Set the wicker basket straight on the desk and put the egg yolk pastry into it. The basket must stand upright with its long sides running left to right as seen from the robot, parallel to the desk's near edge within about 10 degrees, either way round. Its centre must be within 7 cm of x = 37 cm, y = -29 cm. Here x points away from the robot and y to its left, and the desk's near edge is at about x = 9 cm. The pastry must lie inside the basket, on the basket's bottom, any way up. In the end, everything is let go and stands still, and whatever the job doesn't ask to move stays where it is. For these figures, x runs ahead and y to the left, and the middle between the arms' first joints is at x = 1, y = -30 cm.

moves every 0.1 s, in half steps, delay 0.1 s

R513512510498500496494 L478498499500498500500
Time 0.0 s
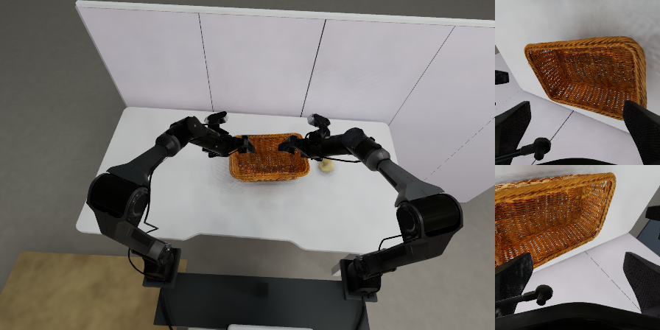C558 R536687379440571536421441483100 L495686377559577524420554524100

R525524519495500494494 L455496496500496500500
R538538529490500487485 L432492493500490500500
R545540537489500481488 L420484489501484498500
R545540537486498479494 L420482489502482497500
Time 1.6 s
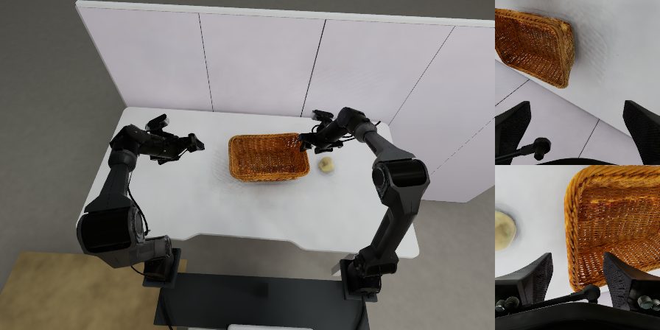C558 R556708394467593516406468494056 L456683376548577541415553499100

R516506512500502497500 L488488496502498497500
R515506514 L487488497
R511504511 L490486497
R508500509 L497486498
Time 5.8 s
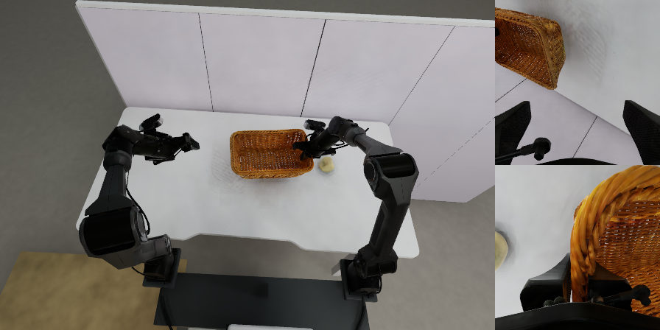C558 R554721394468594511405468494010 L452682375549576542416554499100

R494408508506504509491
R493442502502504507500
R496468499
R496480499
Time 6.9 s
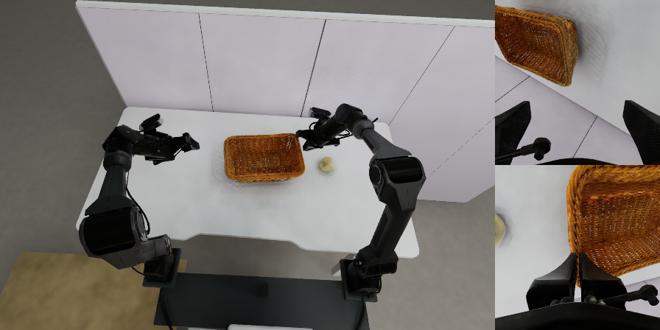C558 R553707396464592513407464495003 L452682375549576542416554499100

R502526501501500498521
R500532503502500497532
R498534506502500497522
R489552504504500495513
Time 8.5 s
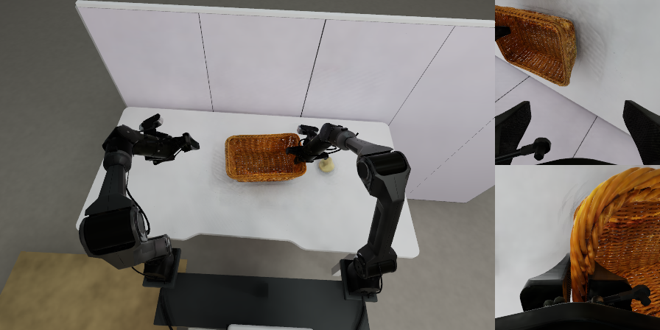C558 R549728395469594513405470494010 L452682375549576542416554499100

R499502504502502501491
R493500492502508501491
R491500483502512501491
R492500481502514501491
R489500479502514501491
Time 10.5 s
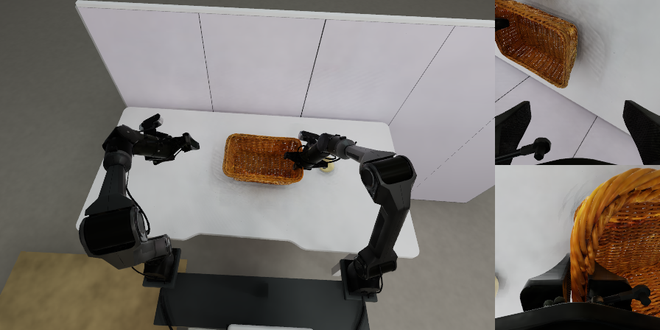C558 R547728388472594518405470507010 L452682375549576542416554499100

R497498498
hold
hold
hold
R499498502500502500539
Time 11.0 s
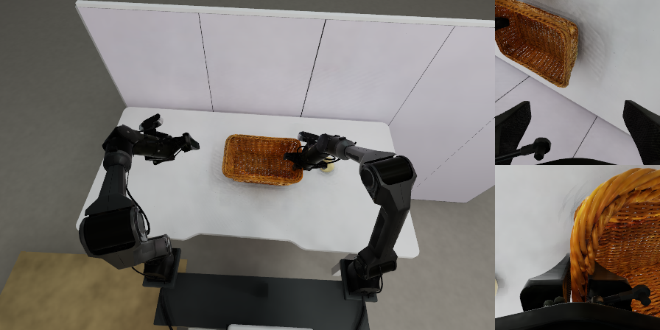C558 R547728387472594518405470507010 L452682375549576542416554499100

R499498502500502500539
R499498502500502500529
R502496504500502500509
R504496505
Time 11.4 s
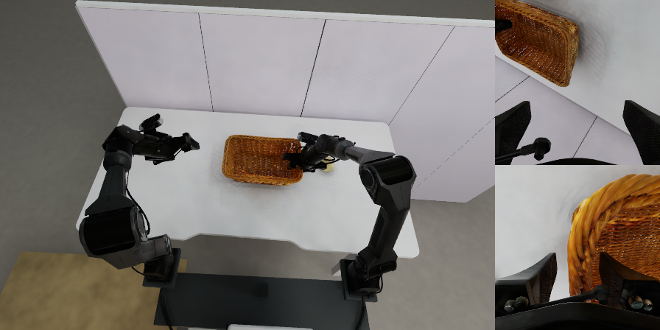C558 R546728387472594518405470508047 L452682375549576542416554499100

R504496505
R504496505
R512474504501498498500
R519454505
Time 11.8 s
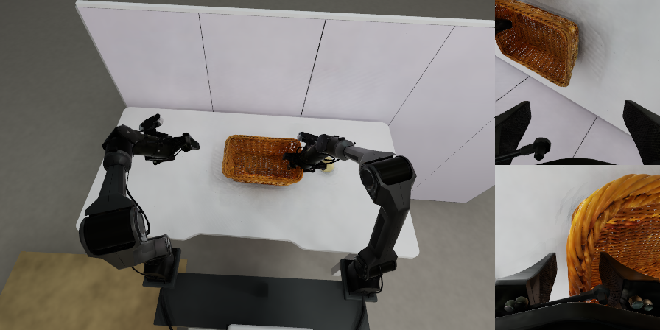C558 R546728387472594518405470508047 L452682375549576542416554499100

R544424506505494486500
R571406509508490476500
R589432515507490470520
R598466520506490469520
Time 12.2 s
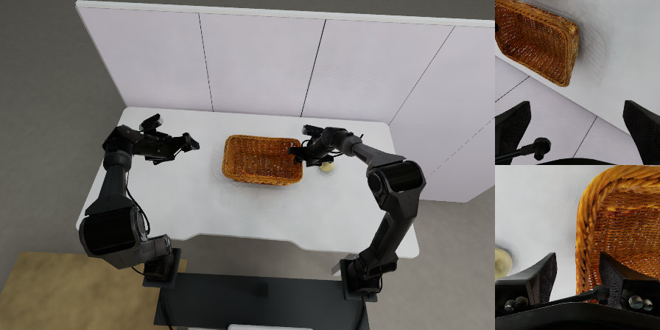C558 R552717387477595519403476504051 L452682375549576542416554499100

R597494521505490474510
R591512519505490474521
R578520520505488476520
R565526517503490480511
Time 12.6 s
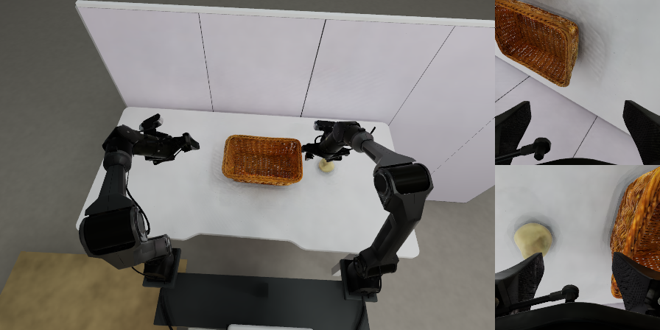C558 R566715390489597521401489500080 L452682375549576542416554499100

R555530517503492482500
R545530514503492487500
R539526512503494490510
R533522510502494491510
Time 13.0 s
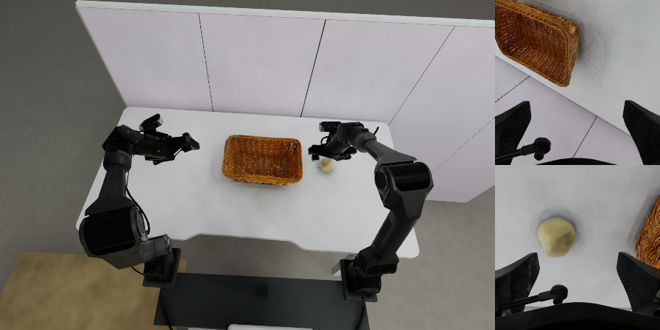C558 R574718392496597522400497496088 L452682375549576542416554499100

R528518509500496493506
R526518509501496496500
R524518508
R524518508501496496500
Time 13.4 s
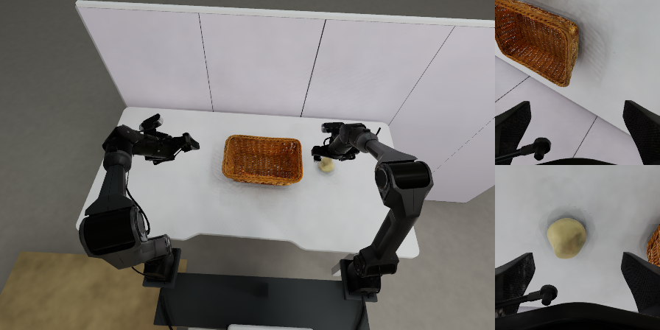C558 R577720393498597523400499495096 L452682375549576542416554499100

R521516509
R515514507
R511510506
R508508506
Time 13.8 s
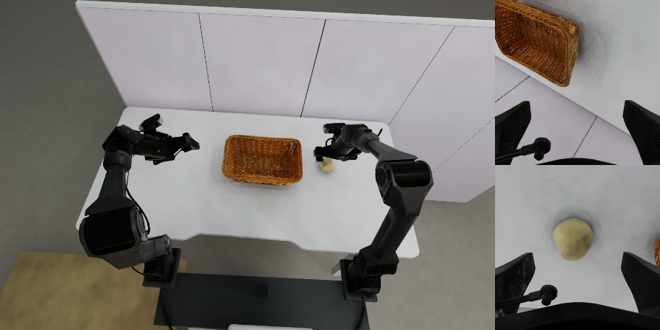C558 R579721393499597522400500494096 L452682375549576542416554499100

R508508506
R508508506
R508506506
R508506506
R506506505
R506508505
R508508506
R506506505
R506508505
R506506505
R507528508
R508550509502498497500
R509574512
R509590512
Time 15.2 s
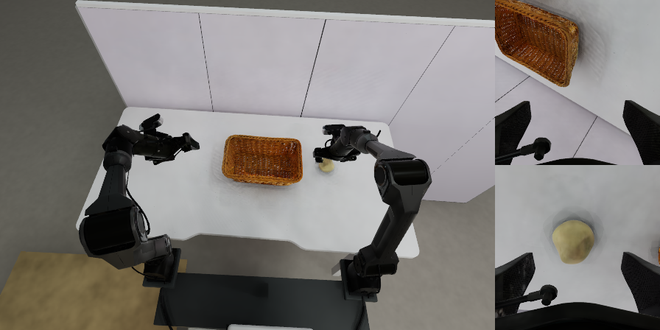C558 R579725394499597523400500494096 L452682375549576542416554499100

R509572512
R510554510
R510540510
R508536509
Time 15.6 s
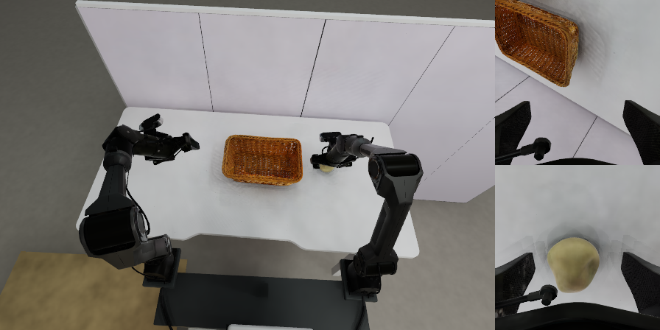C558 R579735395499597523400500494096 L452682375549576542416554499100

R508536506
R508526503500498497495
R509518502500498497495
R509512502500498497491
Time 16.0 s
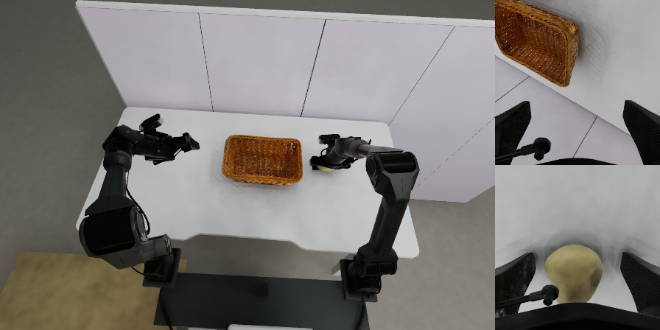C558 R580739395499597523400501494093 L452682375549576542416554499100

R509510502500498497491
R507510500500500497491
R506510502500500497491
R507510500500500497491
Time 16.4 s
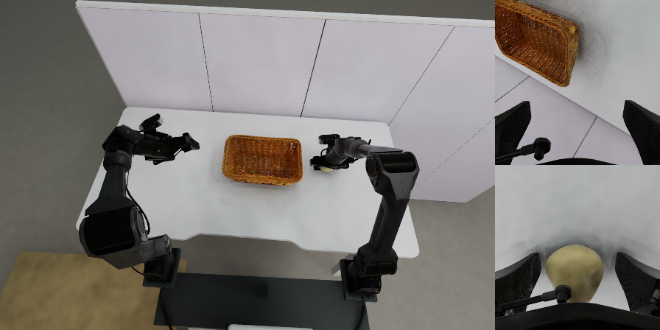C558 R580739395500597523400501494081 L453682375549576542416554499100

R506508502501498498491
R506510502501498498491
R504510501500498497491
R506510499498498499491
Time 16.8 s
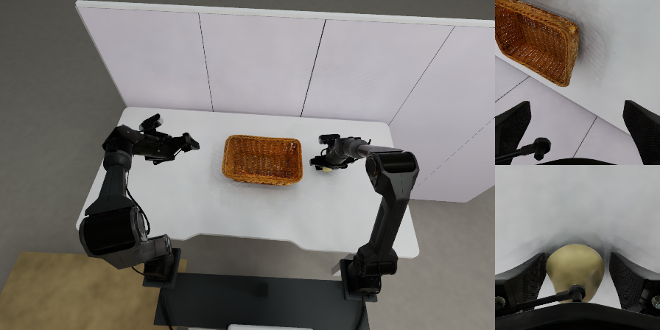C558 R580739396500597524400501494067 L453682375549576542416554499100

R506510499498498499491
R506510499498498499491
R504510498498498499491
R504510498498498499491
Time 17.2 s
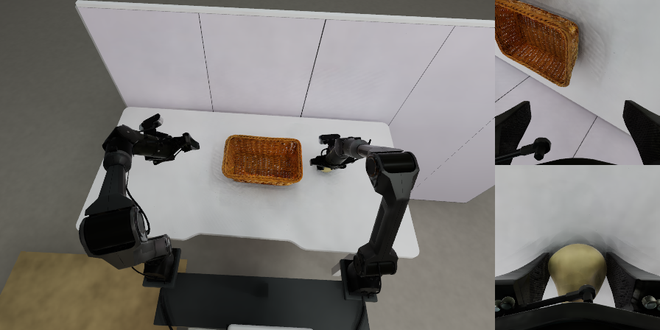C558 R580739396500597524400502494059 L453682375549576542416554499100

R504510498498500499495
R506510499498500499495
R504492498498500499495
R505474496498498499506
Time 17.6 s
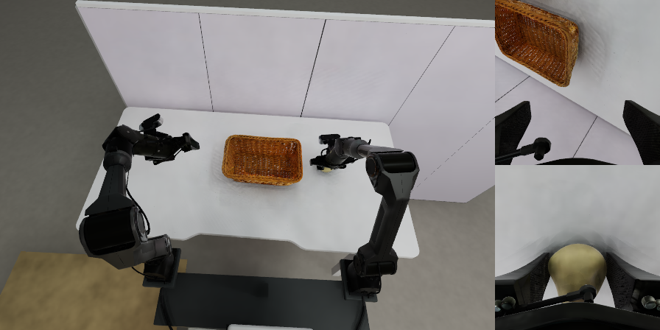C558 R580739396500597524400502494059 L453682375549576542416554499100

R505432494
R504392495
R503364502
R502354504
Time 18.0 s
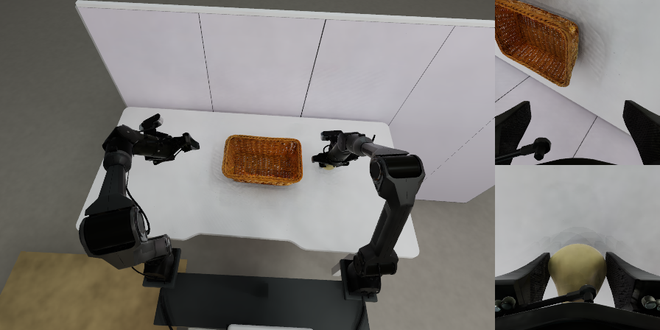C558 R580732394500598522400502494059 L453682375549576542416554499100

R503378502
R503402500
R503442500
R500470500
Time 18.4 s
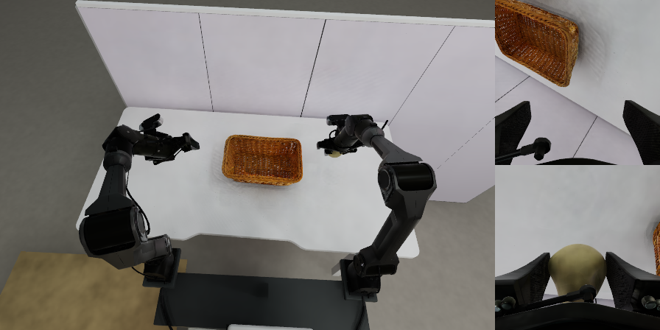C558 R581711395501597523400502494059 L453682375549576542416554499100

R500486503
R500490503
R499490504
R501490506
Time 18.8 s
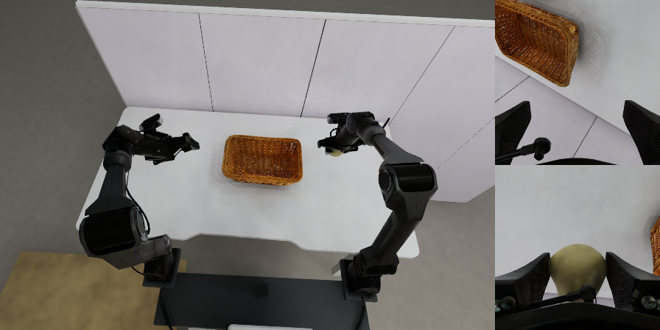C558 R581710395501598522400502494059 L453682375549576542416555499100

R501490506
R501490506
R501490506
R501490506
R500490503
R500494503
R500496500
hold
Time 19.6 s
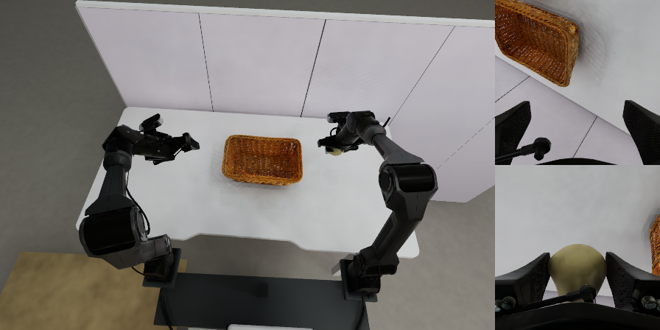C558 R581709395501597523400502493059 L453682375549576542416555499100

hold
R474498498
R446496494
R423498492
R414498490503502500500
R414498490506502499500
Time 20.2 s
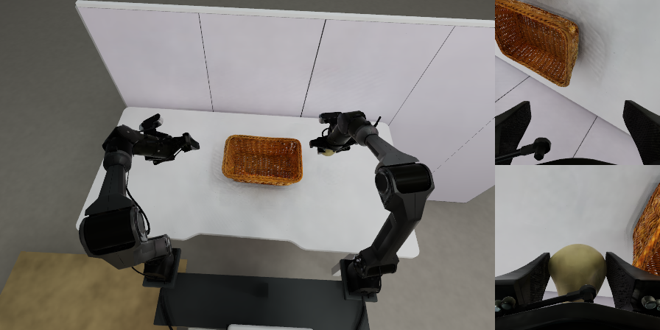C558 R572709394500597523400502492059 L453682375549576542416555499100

R438498493
R438500495
R432500496506502499500
R421500498506502499500
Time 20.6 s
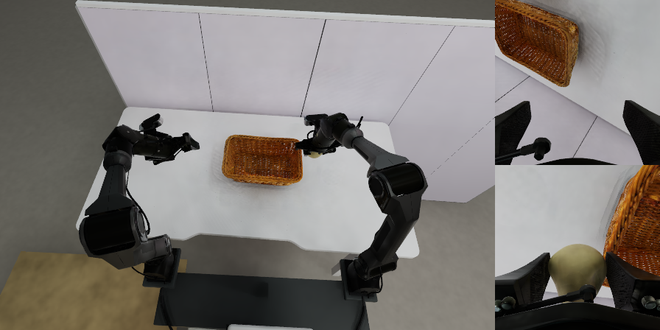C558 R560708392500597524400502492059 L453682375549576542416555499100

R433502499
R434508497503500500500
R431512495
R422512493502502497500
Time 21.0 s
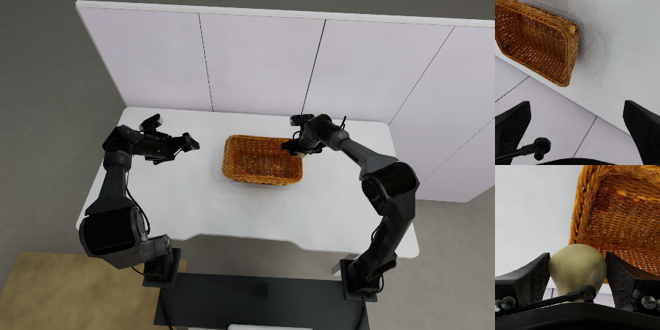C558 R548707391499596527400502491059 L453682375549576542416555499100

R436512494
R439522494
R435534496502502497500
R430542497
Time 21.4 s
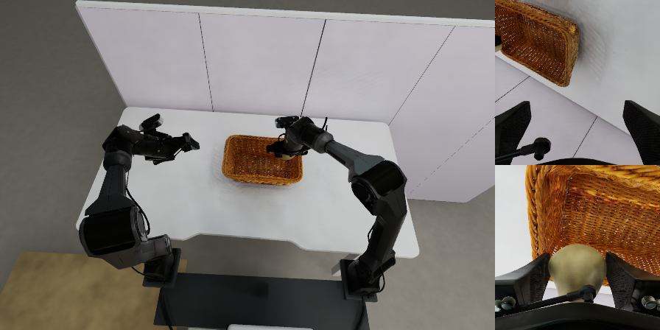C558 R536708390499596529400502490059 L453682375549576542416555499100

R442536496
R456550504
R467568510503500500500
R470582513
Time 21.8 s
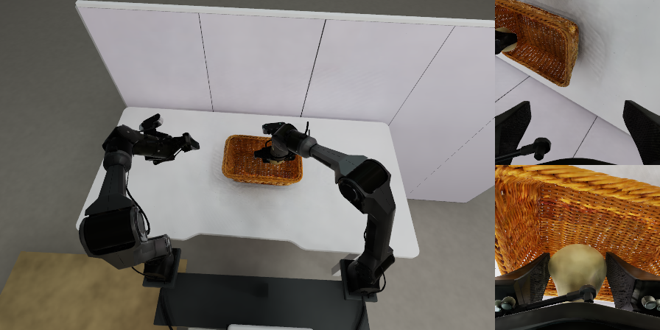C558 R527714388501596529400504491059 L453682375549576542416555499100

R477572510
R485568506
R494562505
R498558506
